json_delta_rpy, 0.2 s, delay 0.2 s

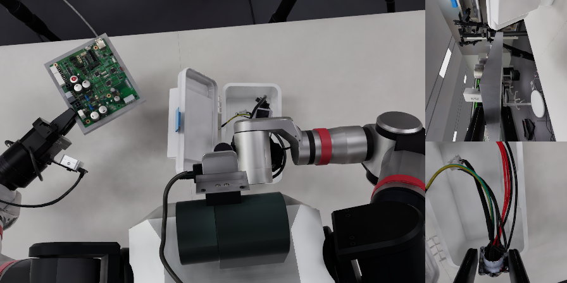R 200 -105 148, 7 -14 -99, -28 -95 12, 34. L 329 311 211, 64 -77 -1, 0 1 -100, 16. Camera 85 14 1212, 15 -1 -99, -10 -100 0

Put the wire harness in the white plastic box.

{"right": {"position": {"x": 0.7, "y": 0.0, "z": -50.7}, "rotation": {"roll": 0.0, "pitch": 0.1, "yaw": -0.1}, "grip": 0.00}, "left": {"grip": 0.00}}
